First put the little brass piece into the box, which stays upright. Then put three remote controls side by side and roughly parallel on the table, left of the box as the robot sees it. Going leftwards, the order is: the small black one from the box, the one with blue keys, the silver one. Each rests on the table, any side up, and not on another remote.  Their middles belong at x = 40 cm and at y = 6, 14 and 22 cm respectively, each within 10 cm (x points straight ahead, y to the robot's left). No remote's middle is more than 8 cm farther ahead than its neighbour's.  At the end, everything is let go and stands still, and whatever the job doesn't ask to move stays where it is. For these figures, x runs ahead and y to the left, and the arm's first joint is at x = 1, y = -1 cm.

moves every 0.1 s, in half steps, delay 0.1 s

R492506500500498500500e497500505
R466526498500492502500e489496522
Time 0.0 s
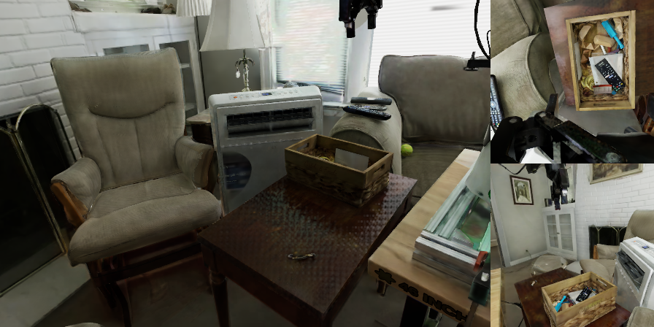C525 R579512464515599509420517442088e629414361

R425556495497482503500e475494546
R380594485494472507500e455492572
R341632470492462508500e431494597
R313666446490454510500e405502614
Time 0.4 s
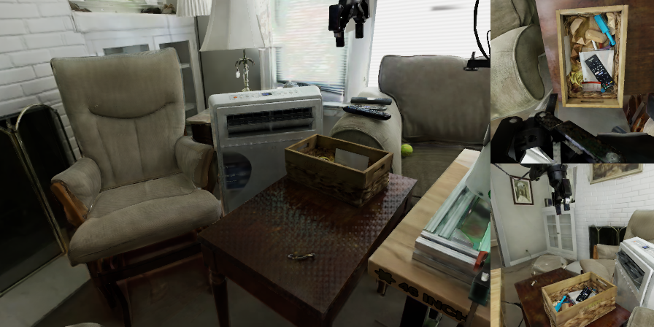C525 R565522462511599509427515433088e624414367

R299694418488450509500e377512620
R357644435490464506500e400514588
R360658413488462506500e383526582
R362672387490458508500e367542572
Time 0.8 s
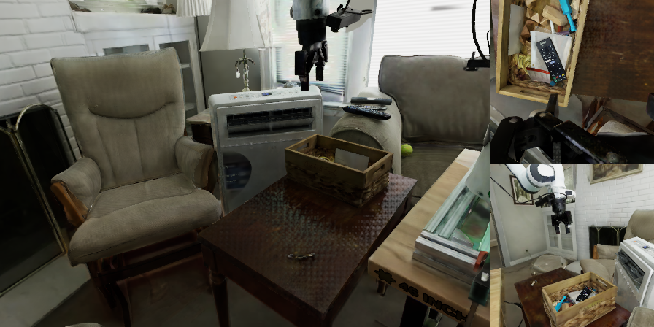C525 R540547449507600506443509418088e608416381

R353704344490450510500e338560564
R397660376490462506500e369552544
R421672361491462504500e357566527
R443676354495460505500e352580510
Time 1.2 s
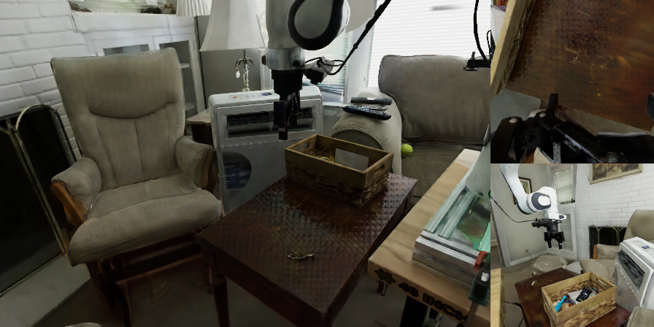C525 R523571428502600502461503408088e591422388

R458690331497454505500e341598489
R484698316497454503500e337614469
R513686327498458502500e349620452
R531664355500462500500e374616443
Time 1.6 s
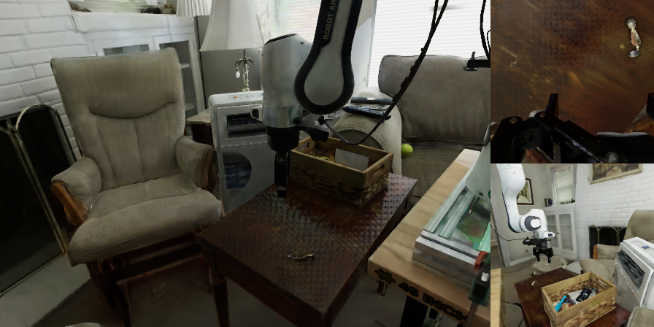C525 R518598401500600499482499402088e570434386

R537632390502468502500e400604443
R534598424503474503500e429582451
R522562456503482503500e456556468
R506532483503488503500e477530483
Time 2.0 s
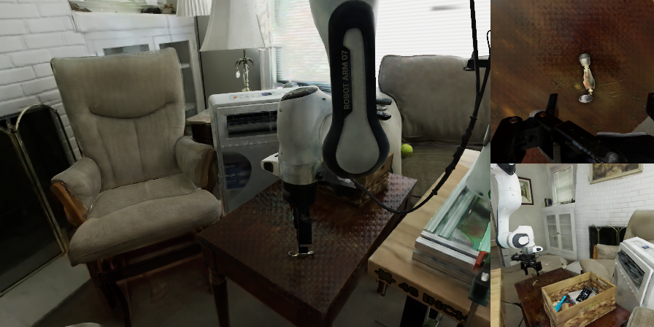C525 R526619380501600499499499400088e554449378

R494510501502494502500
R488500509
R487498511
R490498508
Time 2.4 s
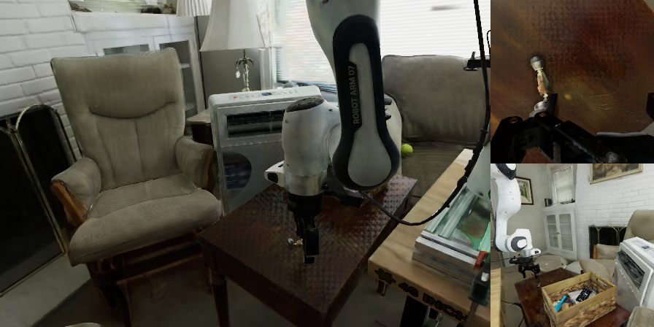C525 R526621379501600500502500400088e552452376

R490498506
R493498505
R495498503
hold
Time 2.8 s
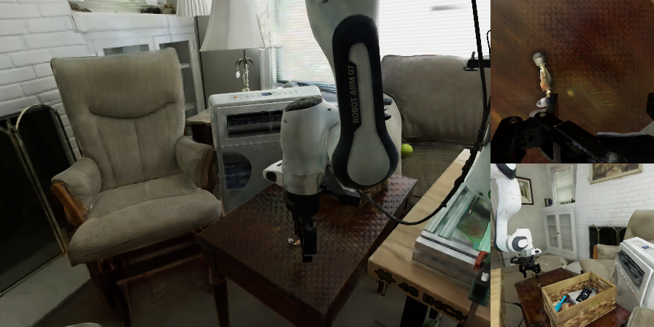C525 R525621380500600500502500400088e552452376

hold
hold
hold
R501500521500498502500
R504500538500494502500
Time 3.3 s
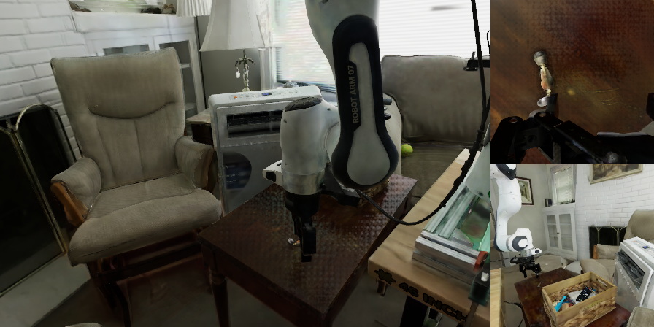C525 R525620380500600500502500400088e552452377

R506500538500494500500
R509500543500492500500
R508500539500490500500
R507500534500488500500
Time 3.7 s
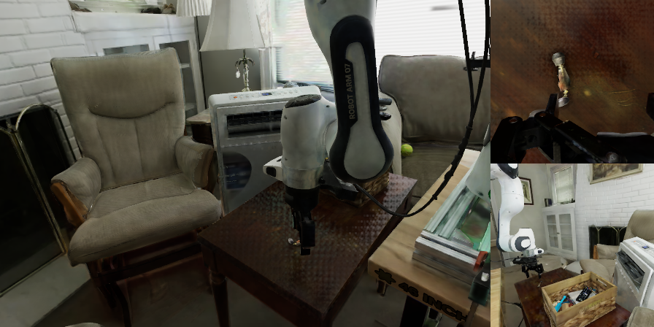C525 R526620386500600500503500400088e553452381

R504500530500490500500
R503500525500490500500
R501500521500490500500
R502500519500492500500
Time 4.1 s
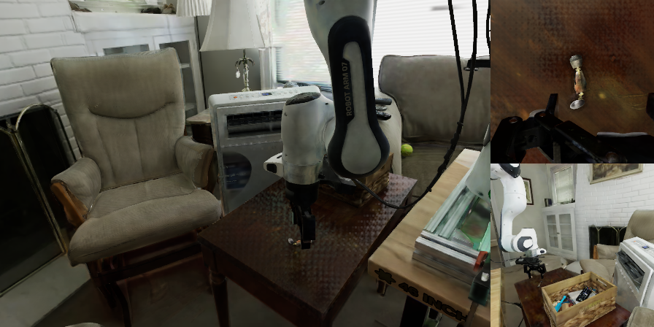C525 R526620391500600500506500400088e553452384

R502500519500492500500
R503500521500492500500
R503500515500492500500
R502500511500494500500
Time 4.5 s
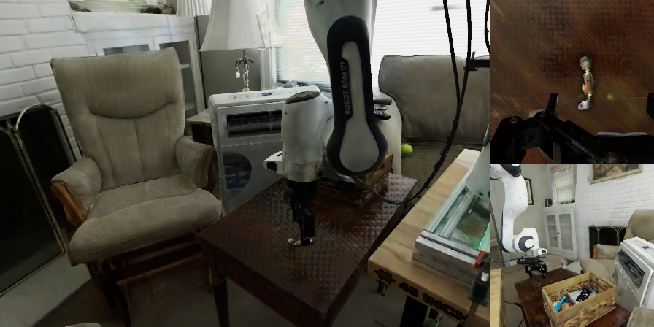C525 R527620393500600500508500400088e554452385

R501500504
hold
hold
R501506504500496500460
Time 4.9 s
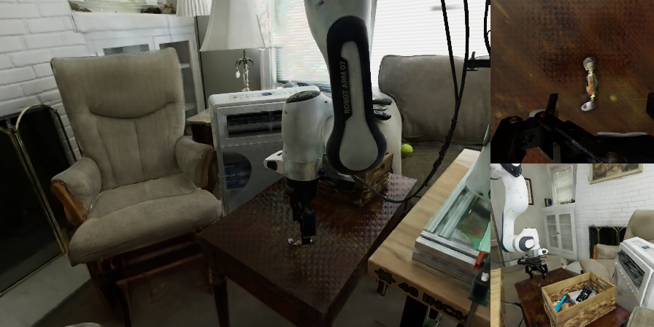C525 R527620394500600500508500400088e554452386

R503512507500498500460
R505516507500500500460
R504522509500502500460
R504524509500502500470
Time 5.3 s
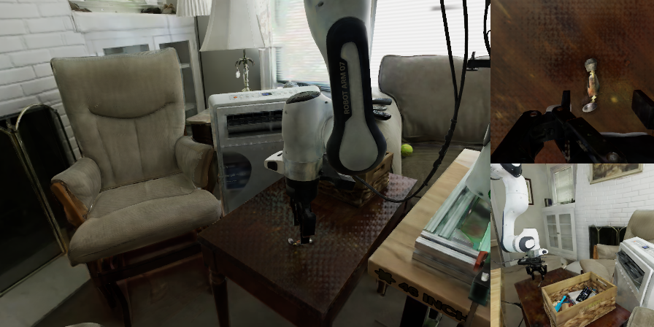C525 R527621394500600500509500400061e554453386

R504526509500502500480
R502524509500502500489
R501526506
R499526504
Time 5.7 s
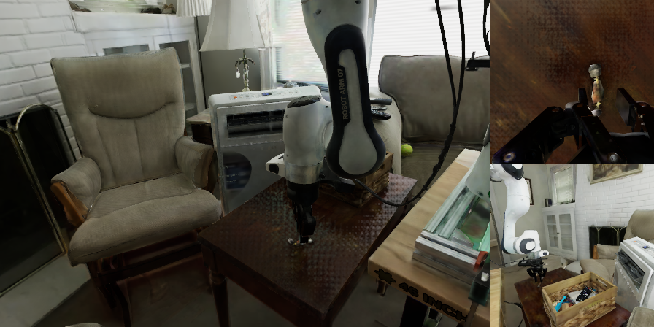C525 R528624395500600500508500400035e553455387

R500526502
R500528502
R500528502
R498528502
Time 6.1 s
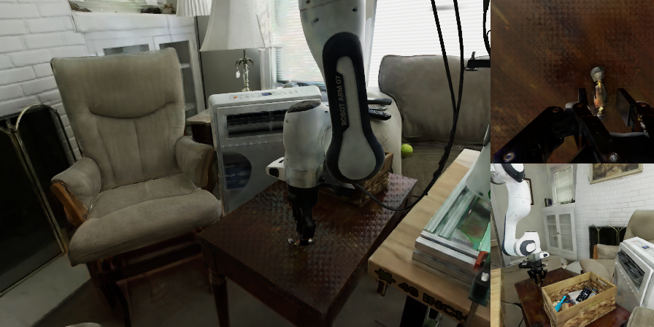C525 R528627395500600500508500400035e551458388

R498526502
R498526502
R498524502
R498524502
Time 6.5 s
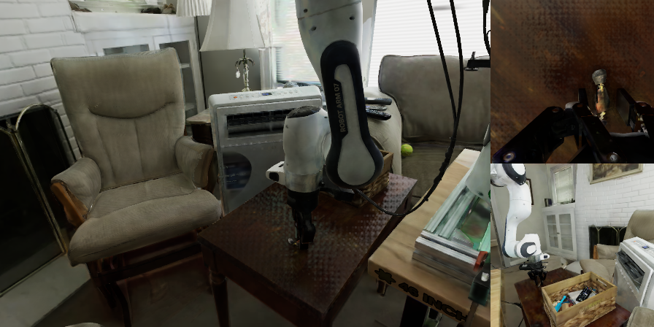C525 R528629395500600500508500400035e550460388

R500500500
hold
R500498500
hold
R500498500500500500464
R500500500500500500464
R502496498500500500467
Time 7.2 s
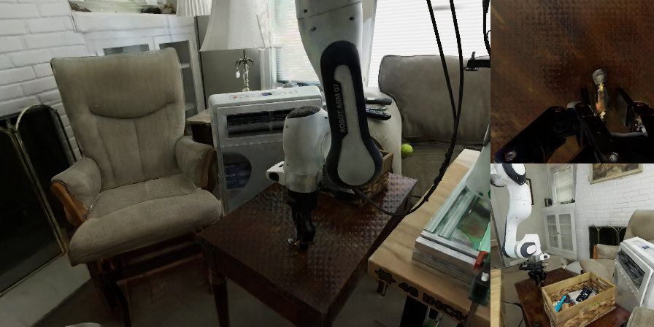C525 R528629395500600500508500400027e550460388

R504496499500500500477
R506496499500500498482
R506498499500500498482
R506498499500500498482
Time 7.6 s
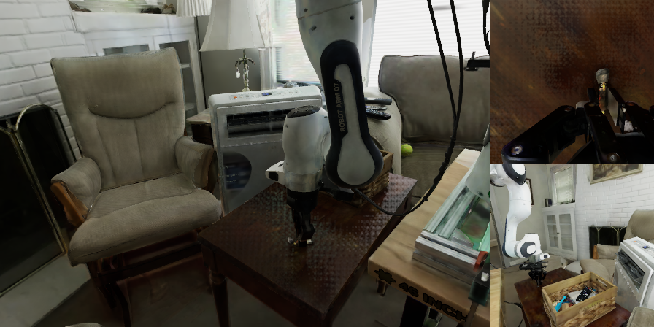C525 R528628395499600500508500400017e550460388

R507498497
R507498497
R507498497
R507498497
R507498497
R504498499
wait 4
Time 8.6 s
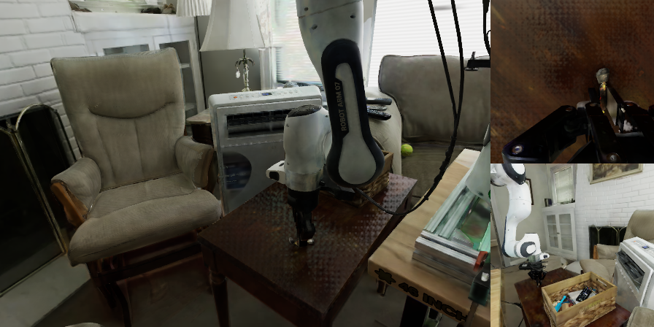C525 R528628395500600501508501400016e550460388

hold
hold
R500480500
R500460500
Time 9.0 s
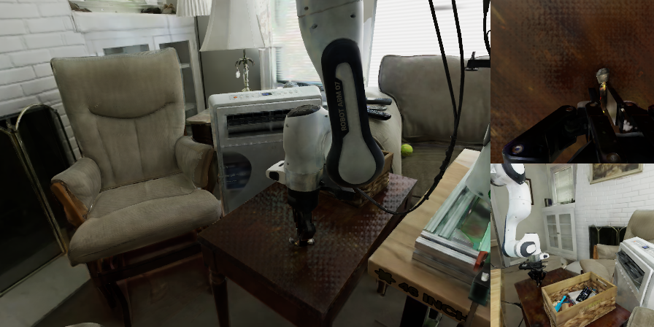C525 R528628395501600500508500400015e551458387

R502420502500508502490
R503384507500512502490
R511360517500516502490
R521346527499518504490
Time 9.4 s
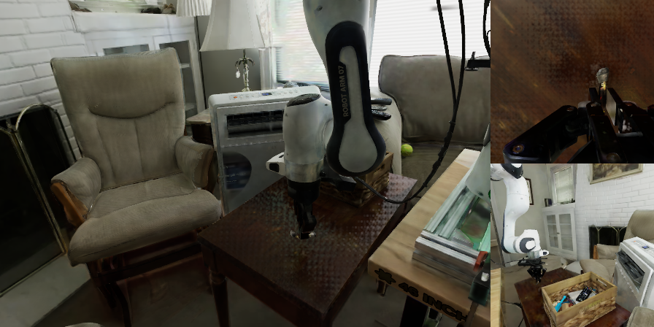C525 R529618396502600501506501400014e557449387

R532354538499520504490
R543368547499520504490
R551390555499518504490
R553406557499516504490
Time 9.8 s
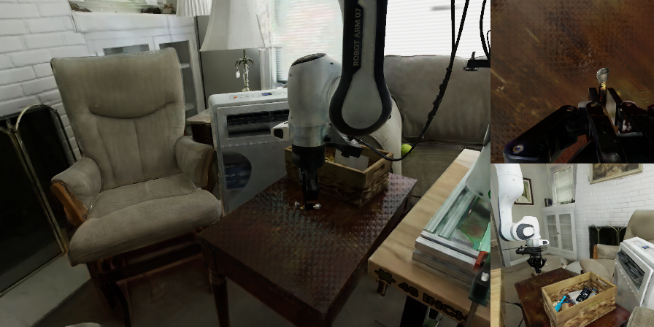C525 R534600401502600501496501400014e571434387

R556424562499512504490
R555434566501510506490
R555446572501510506490
R557454574501510506490
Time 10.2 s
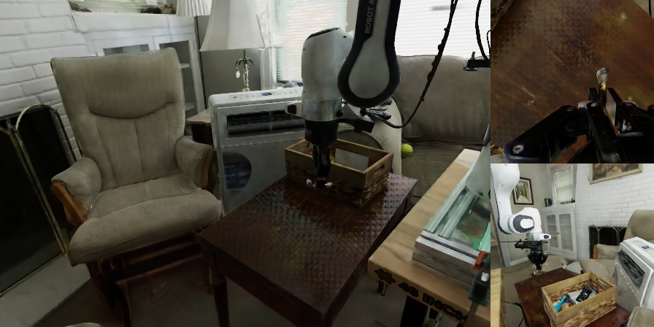C525 R543591410502600500489500401014e583426389

R558464579501510504490
R558470579501510504490
R558476581501510504490
R558480581503510505490
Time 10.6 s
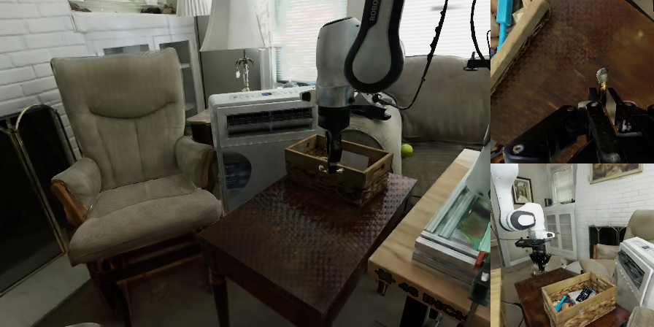C525 R553588420502600499484500401014e590423392

R557484583503510505490
R557486583503510505490
R557488585503510507490
R559488585503510507490
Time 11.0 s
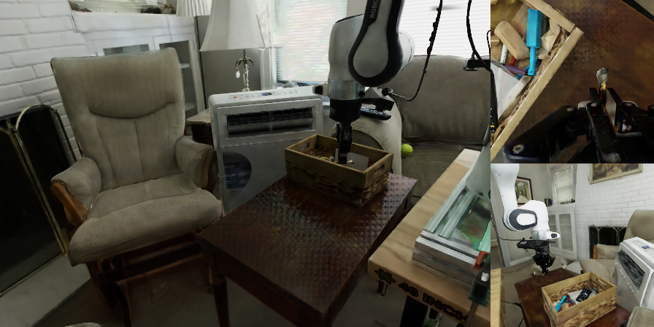C525 R564588431502600499478500402014e595423396

R558492587503510505490
R554496586503510505490
R550504587503510505490
R547514591503510505490
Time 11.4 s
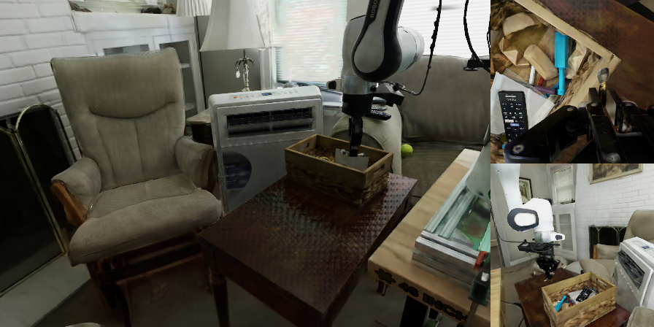C525 R573588439502600499473500404014e599423400

R544534588503510505490
R542552585503510503490
R532572577503510503490
R523588571505510505490
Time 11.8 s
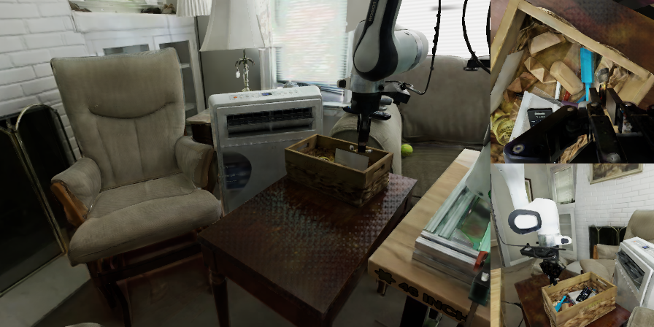C525 R583591449502600498466499406014e601426408

R512596558505510505490
R504596548505508505490
R495588542505508505490
R490574537505504505490
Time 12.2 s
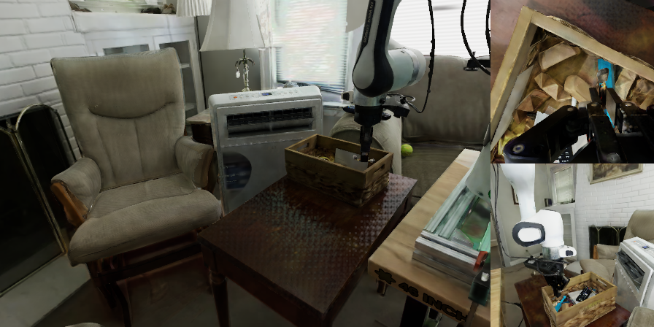C525 R587601452502600498462499407014e598434418

R486562534507504506490
R484550533507502506490
R485542531507502506490
R485536529507502506490
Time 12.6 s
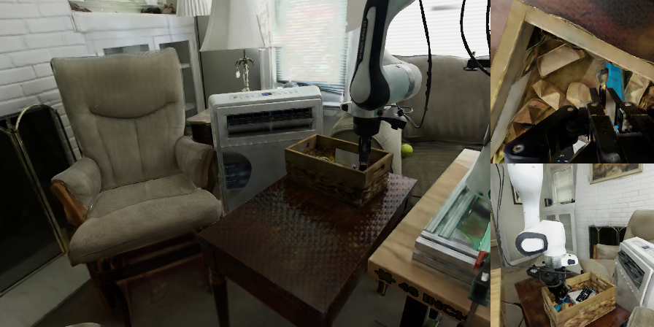C525 R587610453503600498462499408013e595441425

R485532529507502506490
R486530527506504508490
R486528526506504508490
R486524526506504508490
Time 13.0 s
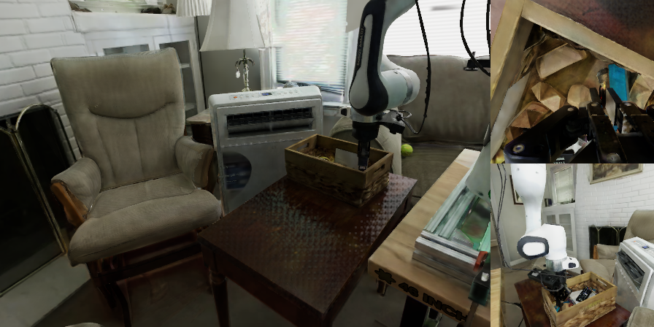C525 R587613454503600498462499408013e594444427

R488522526507504506490
R488516526507502506490
R488514526507502506490
R486512526507502506490
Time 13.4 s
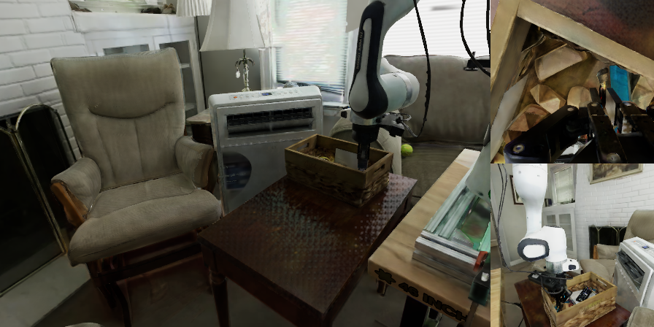C525 R587614454503600497462499408013e594445428

R486510526507502506490
R486510526507502506490
R488510526507502506490
R489510520505502505490
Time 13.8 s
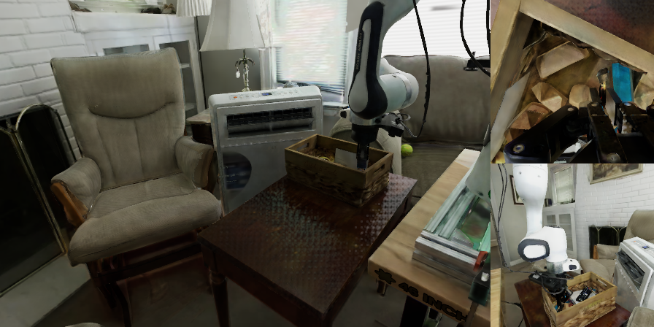C525 R586614455502600499461500408013e594446429

R495508513
R498504508
hold
hold
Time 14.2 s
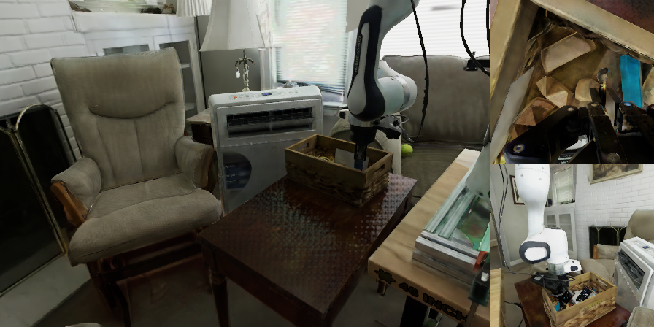C525 R585616457500600500460500408013e595448430

hold
R500496498
R500496498
R500496498
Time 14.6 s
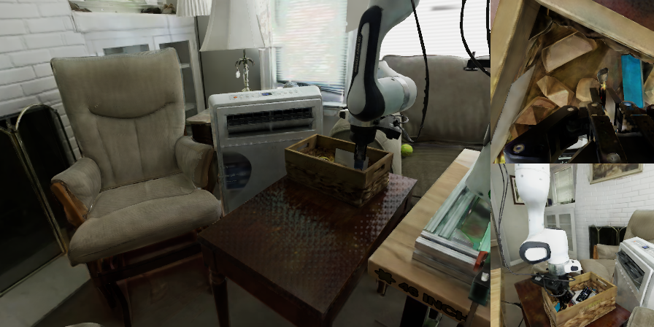C525 R585616457500600501461500408013e595448430

R500496498
R500496498
R500496498
R500496498
R500496498
R500496498
R500496498
R500496498
R500496498
R500498498
R501498496
R501498496
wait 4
R500502500500500500519
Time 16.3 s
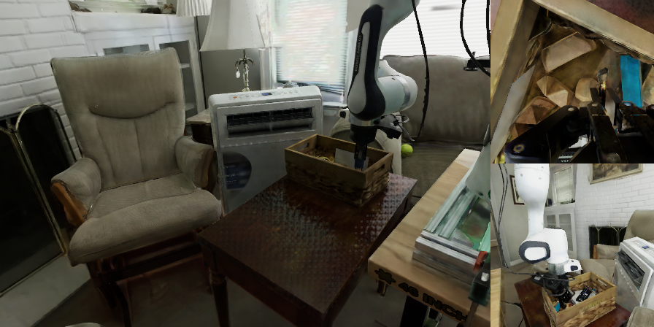C525 R585615457500600500461500408012e595447430

R500502500500500500519
R500502500500500500519
R500502500500500500511
hold
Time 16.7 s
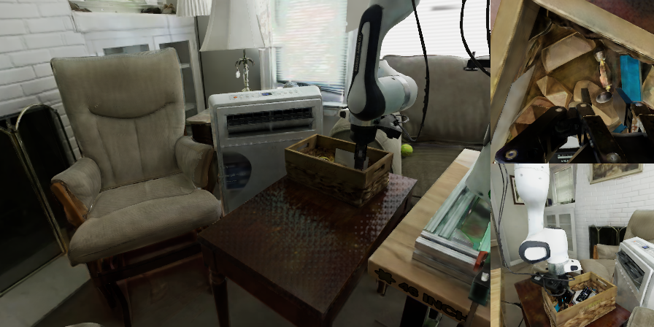C525 R585615457500600500461500408031e595447430

hold
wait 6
R500482500
R500462500
R484436515498494502532
